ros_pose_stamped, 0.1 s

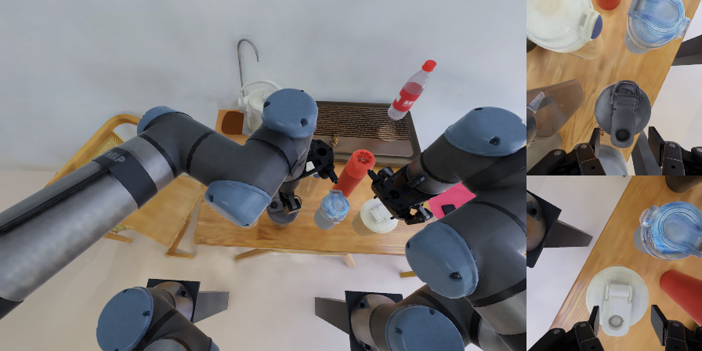R 280 -290 190, 0 0 -100, 86 50 0, 61. L 287 -19 213, 0 0 -100, -92 -38 0, 58. Camera 71 -2 752, 45 6 -89, 6 -100 -3
right_pose: {position: {x: 0.2804, y: -0.2905, z: 0.1897}, orientation: {x: -0.499, y: -0.867, z: -0.001, w: 0.002}}
right_gripper: {position: 0.0606}
left_pose: {position: {x: 0.2866, y: -0.0191, z: 0.2126}, orientation: {x: 0.831, y: -0.556, z: 0.000, w: 0.000}}
left_gripper: {position: 0.0577}

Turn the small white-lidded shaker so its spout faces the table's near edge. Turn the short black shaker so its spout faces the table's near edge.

right_pose: {position: {x: 0.2779, y: -0.3020, z: 0.1887}, orientation: {x: -0.537, y: -0.843, z: -0.001, w: 0.002}}
right_gripper: {position: 0.0612}
left_pose: {position: {x: 0.2862, y: -0.0244, z: 0.2022}, orientation: {x: 0.798, y: -0.603, z: 0.000, w: 0.000}}
left_gripper: {position: 0.0576}
